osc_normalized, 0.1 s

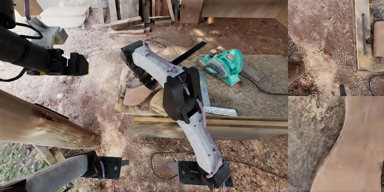R 423 19 76, 24 -29 -93, -71 -70 4, 93. L 274 270 309, 48 -1 -88, 1 -100 2, 94. Camera 40 9 545, 52 5 -85, 5 -100 -3

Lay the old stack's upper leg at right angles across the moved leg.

[0.009, 0.003, 0.025, 0.002, 0.001, 0.120, -0.99, 0.000, 0.000, 0.000, 0.000, 0.000, 0.000, -1.00]
